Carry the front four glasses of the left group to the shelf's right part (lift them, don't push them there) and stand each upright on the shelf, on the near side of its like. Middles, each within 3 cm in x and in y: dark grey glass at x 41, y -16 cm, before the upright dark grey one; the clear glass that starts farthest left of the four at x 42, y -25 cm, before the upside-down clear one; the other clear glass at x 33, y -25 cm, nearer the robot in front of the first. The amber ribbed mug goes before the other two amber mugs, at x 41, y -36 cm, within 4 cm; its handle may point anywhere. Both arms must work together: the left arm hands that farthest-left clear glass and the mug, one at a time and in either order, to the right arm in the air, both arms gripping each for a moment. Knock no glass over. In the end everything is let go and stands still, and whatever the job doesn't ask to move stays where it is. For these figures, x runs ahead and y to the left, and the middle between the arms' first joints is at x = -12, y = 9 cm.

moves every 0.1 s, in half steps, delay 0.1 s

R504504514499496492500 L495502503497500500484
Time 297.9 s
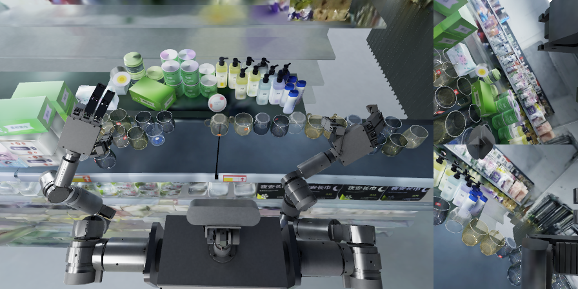C555 R609672393500537593400502499124e574752335 L401669395503561579502421561120e382755338

R509510528499494486500 L490506510495500503484
R516508549499486463500 L479508519487500507500
R525504567501478442500e662566485 L470510527481500508500e433466503
R501474552506476423500 L457514537474500513500e418452500
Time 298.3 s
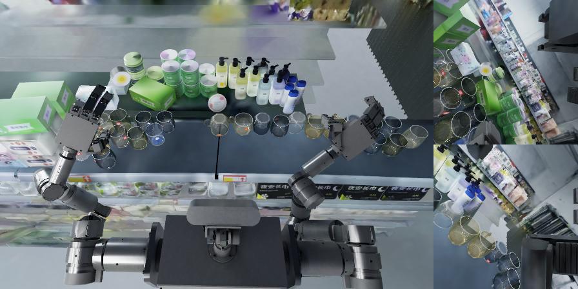C555 R613673403501537593405528489124e591756334 L397670398502567574505426567112e375751339

R475442537509474409500 L449520544467502515500
R423446528513474408500 L441522547466502516500
R378458520516476407500 L437524552463504517500
R363494520514482419500 L438532548463504517500
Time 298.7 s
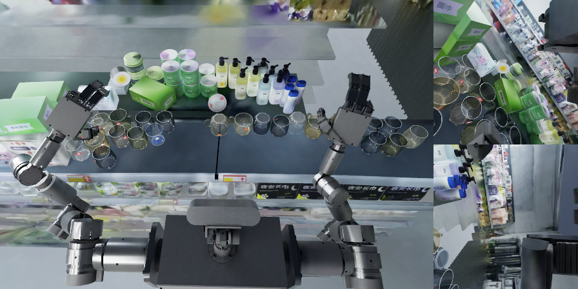C555 R594661410505523597455587481124e630755332 L383676410495586551516450585112e358736339

R358522519514484429500 L438542542466502516500
R360544520509486438500e527468517 L441552532470502514500
R365558517507490444500 L445560523473502511500
R366566512508490449500 L453570513478502508500
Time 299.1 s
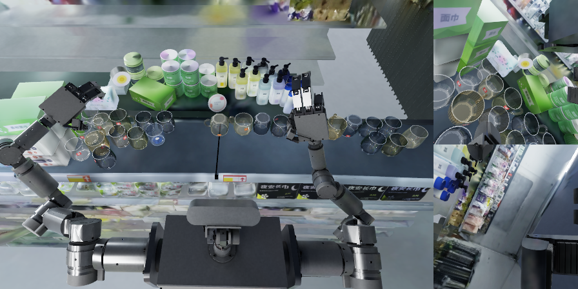C555 R567669414504515599496599485124e638748335 L372686417488594533521470593112e351728337

R370572511508492452500 L458574504485502506500
R373576507507492454500 L462580500488500506500
R374580503503492456500 L466582498489500504500
R373584500503494456500e449506525 L470576496489500504500
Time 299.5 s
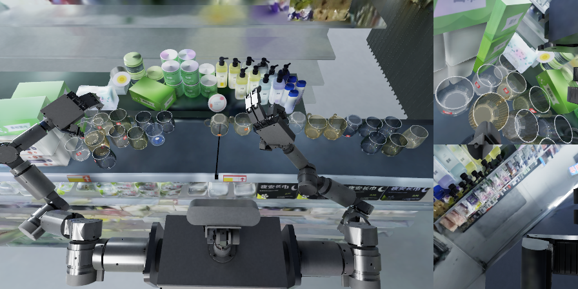C555 R536689416504509600537592490124e633744342 L363705417484596524523480595112e349731333

R372584496504492457500 L473570496491500505500
R374582493504494457500 L480558499495500503500
R373582492504496457500e395544500 L486548499496500502500
R368580488503498456500 L493532497
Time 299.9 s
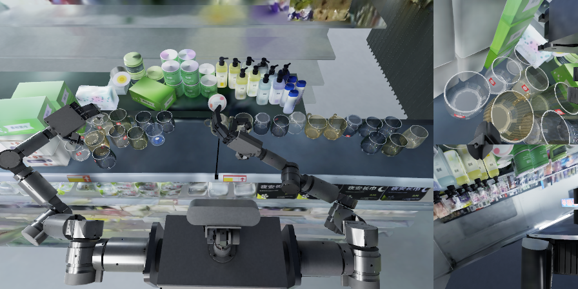C555 R508708416503504600567574495124e612748344 L359716417482596520523484596112e350736331

R366576487504502454500 L498520499
R359562486502512450500 L500508500
R360546489501520444500 L498502499
R399526485484526451500
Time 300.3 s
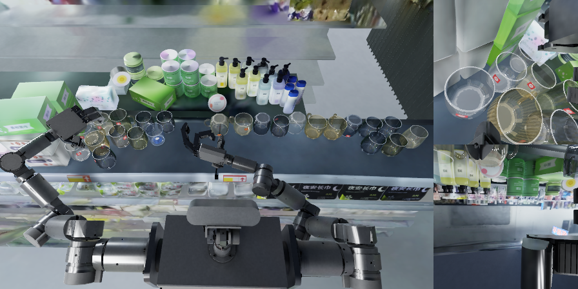C555 R480722414515502599590541486124e580751338 L359718417483596520523484596112e351737330

R460502488485518477500e408468480 Le498498499
R470498489481520479500
R478508492483516483500e451456504 Le500498500
R493496487489506494500
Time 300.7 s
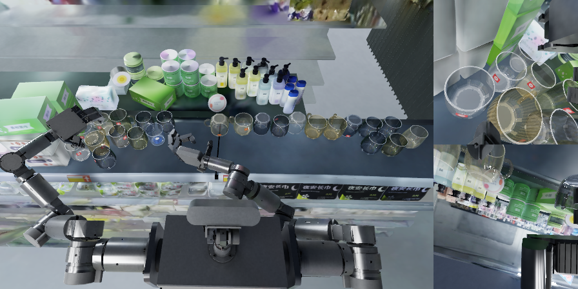C555 R474722411527511596592526471124e563744335 L359718417483596520523484596112e351737330

R502504494490504497500e501486514 Le500498500
R502510491487504497500
R499504492491502498500
R498500496
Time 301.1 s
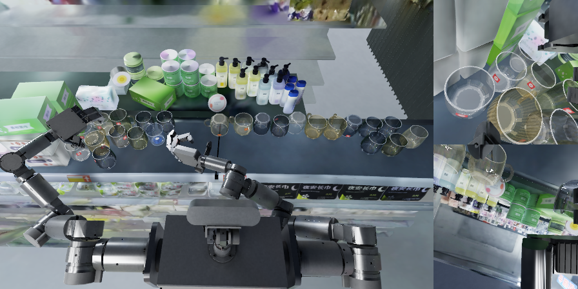C555 R475725411530516594592521467124e562741337 L359718417483596520523484596112e351737330

hold
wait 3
L500516500
L500532500
L503550500
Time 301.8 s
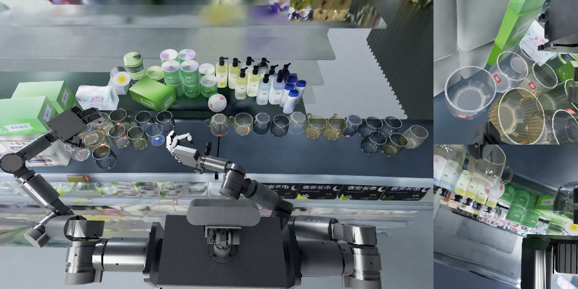C555 R475725411530517594592521467124e561741337 L359722417482596520523484596112e352740329

L503560500
L500546500
L500528500
L503520497
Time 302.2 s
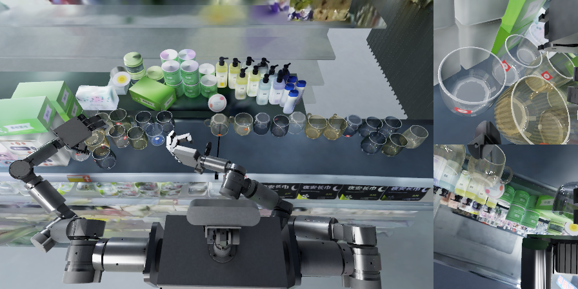C555 R475725411530517594592521467124e561741337 L359731417482596520523485596112e355745326

L506516492
L504508495
hold
hold
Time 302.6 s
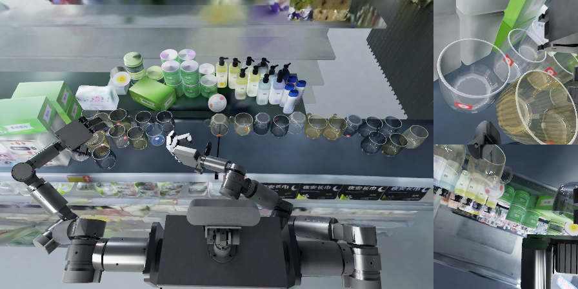C555 R475725411530517594592521467124e561741337 L359733416482596520523485596112e356747326

hold
L500500500500500500460
L500502500500500500460
L500500500500500500478
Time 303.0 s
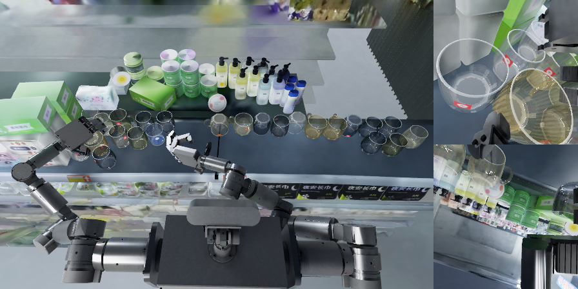C555 R475725411530517594592521467124e561741337 L359732416482596520523484596081e356747326

L500500500498500499478
L500500500500500500478
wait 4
L500486500
L502474501
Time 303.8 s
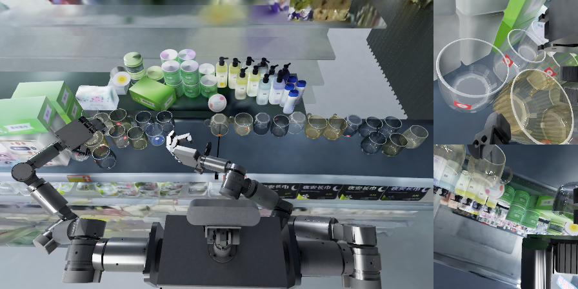C555 R475725411530517594592521467124e561741337 L360732416483597519523486596081e354744327

L503442505
L507414508
L514388514502498501490
L522372518
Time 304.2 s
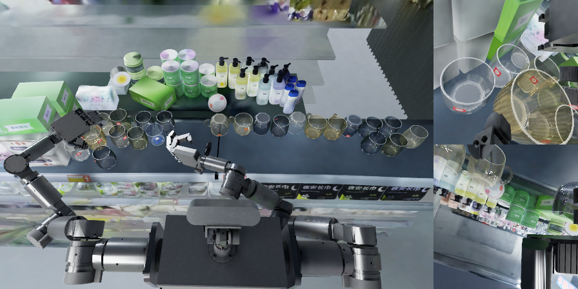C555 R475725411530517594592521467124e561741337 L362716418483597518523486596081e352736331

L559392519502492501490
L594418520502488501490
L613454517503488503490
L625482514503488503490
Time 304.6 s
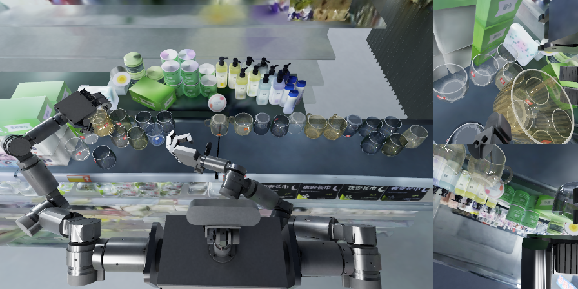C555 R475725411530517594592521467124e561741337 L380698421482597517515486598081e351726338

L630490515503486503490
L630492515502486501490
L628488514503486503484
L629488512503486503484
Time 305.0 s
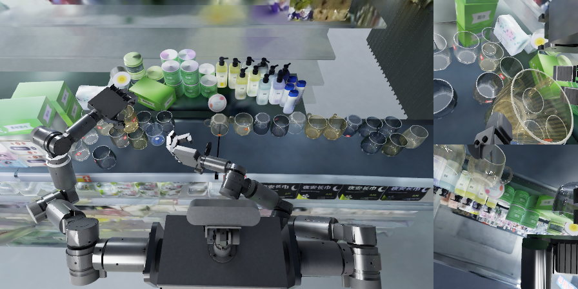C555 R475725411530517594592521467124e561741337 L409697424480597514505487599075e364724347

L631488513503488503484e644502573
L631488513502488501490e667508564
L635492512501486498490
L636490510503486500490
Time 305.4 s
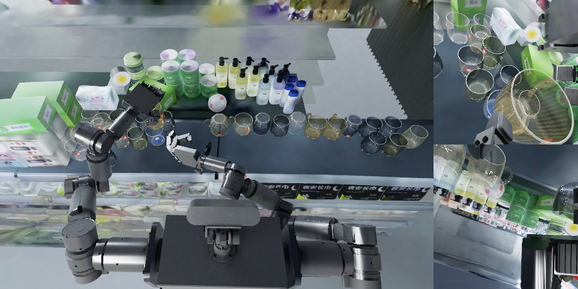C555 R475725411530517594592521467124e561741337 L438696427478597513495485599075e393724358

L631500506502486501490e663502499
L632512502502486501490e667514478
L617548487500484497490
L595580474500484500490
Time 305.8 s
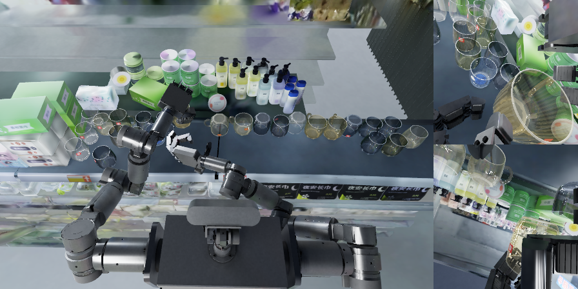C555 R475725411530517594592521467124e561741337 L467702427476597511481485597075e426729353

L564584472499486502490e602576415
L538580472500488500490e578570411
L522554482500492500490
L514532489
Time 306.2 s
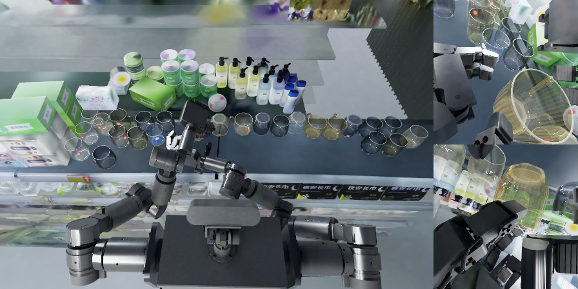C555 R475725411530517594592521467124e561741337 L475717422475596508475486596075e439739341

L505514494e520514472
L501504498e514508483
hold
hold
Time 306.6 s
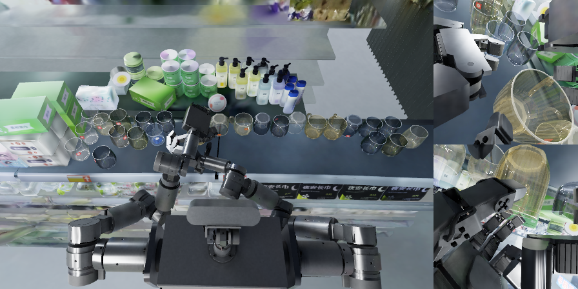C555 R475725411530517594592521467124e561740337 L476719421475596508475485596075e442742337

hold
R502500510500500497500
R506502521498500496500
R512502536496500492500
R516504549497500487500e520458545
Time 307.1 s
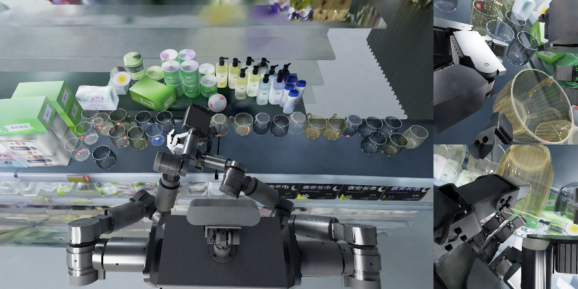C555 R476725415530517594593517467124e562738340 L476719421475596508475485596075e442742337

R513502539498500490500e523462542
R508498525499500494500
R504500511
hold
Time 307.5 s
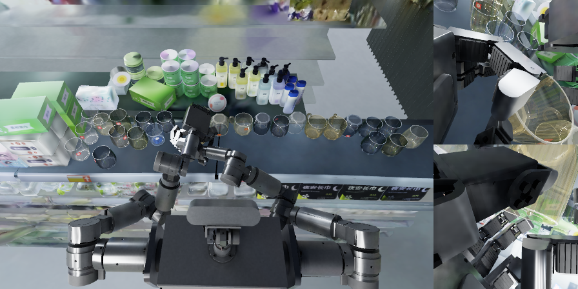C555 R478725420531517594593512467124e564732345 L476719421475596508475485596075e442741337

hold
hold
R500500500500500500460
R500500500500500500460
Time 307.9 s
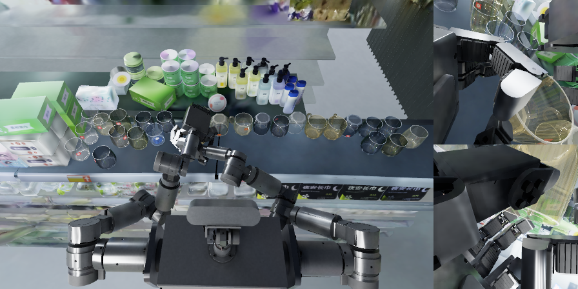C555 R478725420531517594593512467082e564732345 L476719421475596508475485596075e442741337

R500500500500500500460
R500500500500500500460
R500500500500500500460
R500500500500500500460
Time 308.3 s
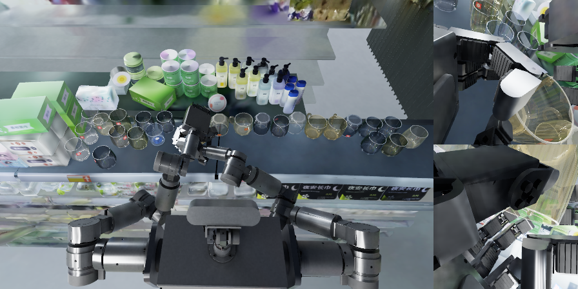C555 R478725420531517594593512467079e564732345 L476719421475596508475485596075e442741337

R500500500500500500460
hold
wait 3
L500500500500500500540
L500500500500500500540
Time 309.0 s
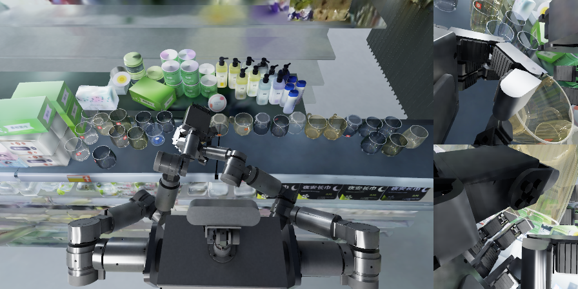C555 R478725420531517594593512467079e564732345 L476719421475596508475485596078e442741337

L500500500500500500524
L500500500500500500505
hold
hold
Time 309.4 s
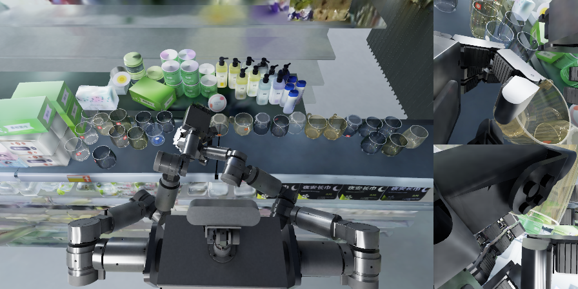C555 R478726421532518593593512466079e565732345 L476718421474596508475485596103e442741337

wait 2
L507488498
L513476497
L518446507e555460486
L523424513e567438487
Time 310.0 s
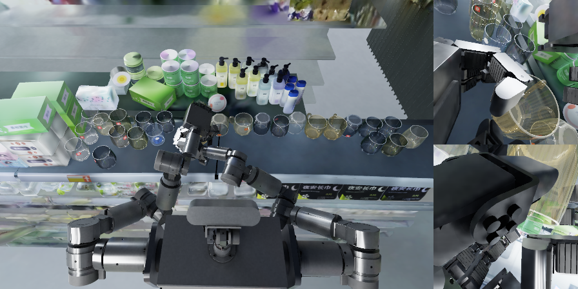C555 R478726421532517593593512466079e565732345 L478712422473596509475484595103e446735338

Re511492512 L514404530
Re513492513 L499388546502504501500
R514500499 L441428525502512507500
R527500496500496500490 L392472500501520511500
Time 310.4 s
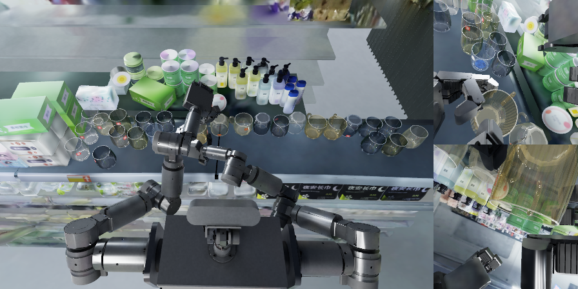C555 R479725420531517593593512467079e568733347 L475692428472595512480482596103e450723343

R557500490499490502490 L375504489498520512500
R582500484499488502490 L376516482498520512500e415536547
R605504482499486502490 L376522482500520513500e407532545
R619502478500484503490 L373522482501520514500
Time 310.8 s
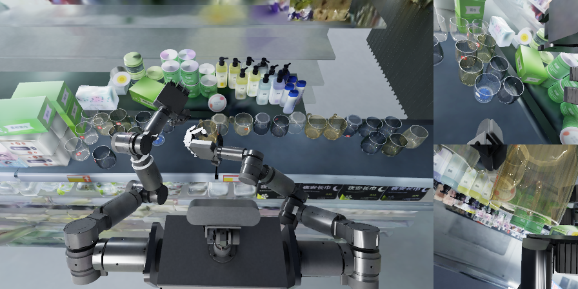C555 R499724417520517596596514477079e584740348 L443695425463591517499481598104e432728353

R623504479500486503490e607538499 L373522482500520513500
R623506482499486502490e607528495 L374520480500520513500
R622508483497490500490 L376518479500520513500
R623508484497492500490 L373520479500520513500
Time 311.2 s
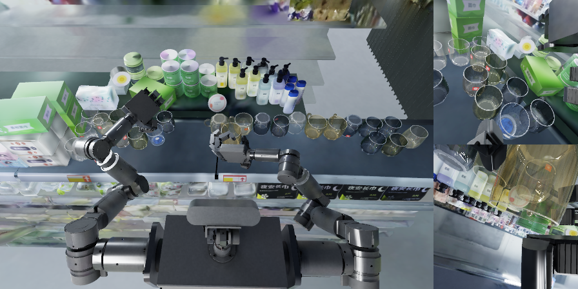C555 R523724414512516598598516485079e604746347 L419698421457587523514481597104e414730358

R624508487497492500490 L373520479500520513500
R623508489 L373520479500520513500
R621508487497496500490 L374518480501520514500e375498486
R621506487497494500490e621478456 L373518479501520514500e368500472
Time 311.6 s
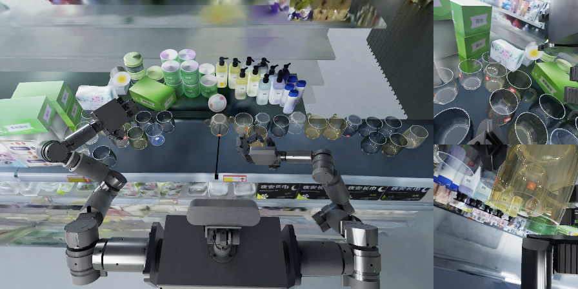C555 R553726412507516598598517490079e629747339 L388703416452582531533484593104e388728358

R622506486497494500490e617470451 L371522478500520516500
R624506487497496500490 L372524476500520513500
R621506487494496501490 L374528475500520513500e383490441
R623506489494494501490 L378530473499520514500e382488427
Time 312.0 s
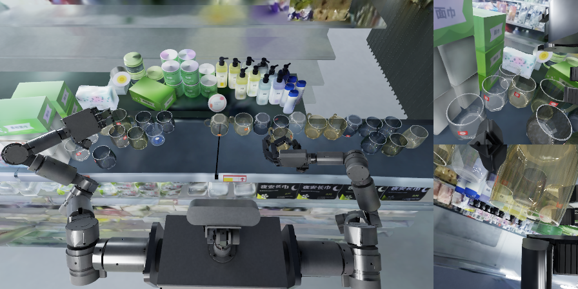C555 R577727410504516599598517494079e646744330 L363708412449577539547487587104e367726351

R623504489497494500490 L389536474497516513500
R623504489 L405538477500514510500
R622504493496496502490e550458471 L445536486499508504500
R622502499496496502490e546448481 L478532492499502502500e470514460
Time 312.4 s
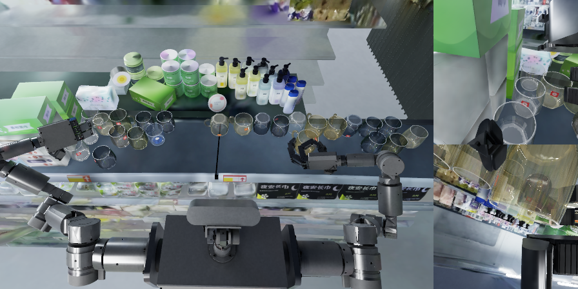C555 R607728408499515599598518499079e656737323 L343716408447572545557491582104e351725339

R609500506 L494518498e473514460
R591502512497498500490 L498504499
R562500512
R536496509
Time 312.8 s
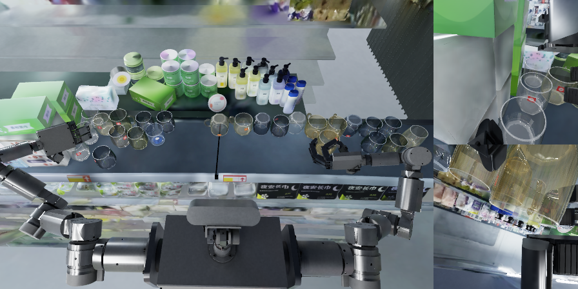C555 R624730410497516599598519500079e661731323 L343718408447572545558492581104e348726335

R519494505 Le489498486
R506492502 Le489498486
R502492501
R502494501
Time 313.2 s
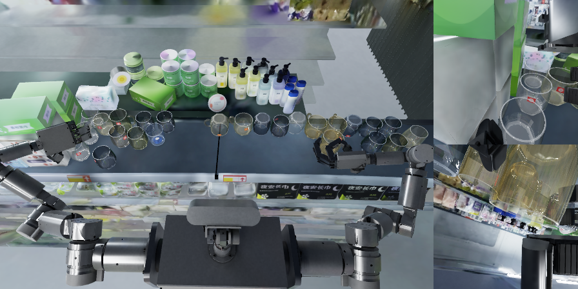C555 R625730410497516599598519500079e661729323 L343718408447572545557492582104e347726334

R502494501
R502494501
R502496501
hold
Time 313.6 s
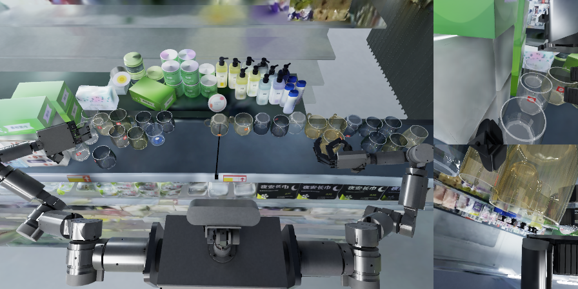C555 R626729411498517599598519499079e661729323 L343718408447572545557491581104e347726334

hold
hold
hold
R500510500 L500512500500500500480
R500520500 L500524500500500500480
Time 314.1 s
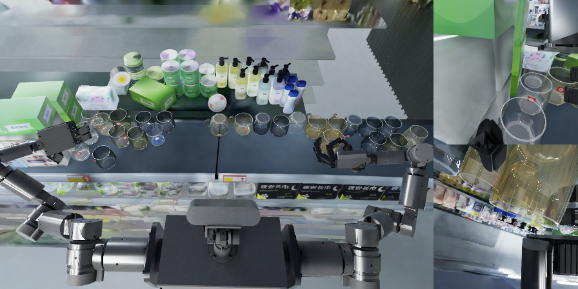C555 R626730410498517599598518499079e661729323 L343719408447572545558491581080e347728332

R500532500 L498544499498500499507
R502540501 L498558499e498538470
R500530500 L501546498e495530468
R501518498 L501530498
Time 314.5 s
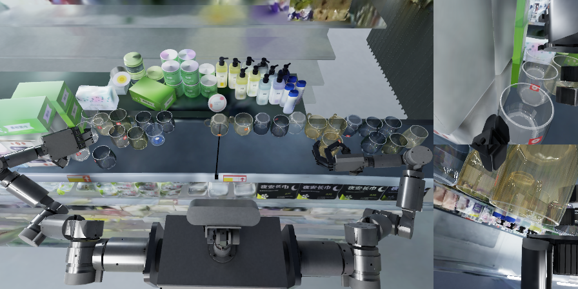C555 R626737411498517599598518499079e661731322 L343730407448573544557492581083e348733329

R500512500 L500524500
R500512500 L497520500
R500506500 L492514504
L486508504e487492484
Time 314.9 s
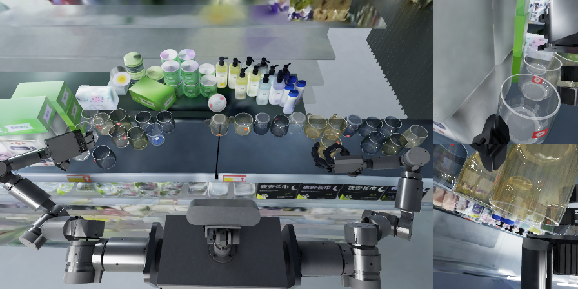C555 R626739410498517599598518499079e660732322 L342733408448573545558491581083e347735327

L493504502e489494486
hold
hold
hold
